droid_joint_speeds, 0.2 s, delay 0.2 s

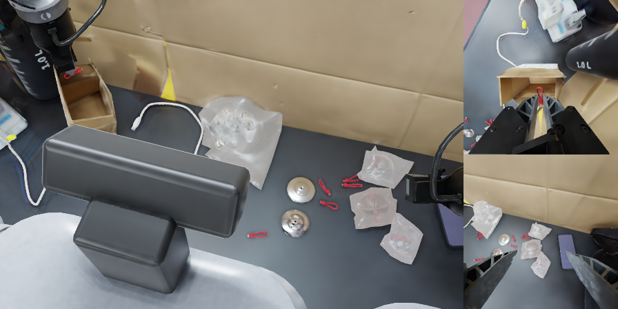R joints -42 12 18 -132 97 30 -19, 353 -288 200, 54 16 -83, 28 -96 0, 82. L joints -40 -42 71 -93 108 -43 37, 413 339 180, 0 0 -100, 77 63 0, 8. Camera -33 -76 857, 46 13 -88, 27 -96 0

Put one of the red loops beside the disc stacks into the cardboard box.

[0.00, 0.00, 0.00, 0.00, 0.00, 0.00, 0.00, 0.01, 0.59, -0.05, -0.13, 0.19, -0.08, 0.26, -0.33, 1.00]
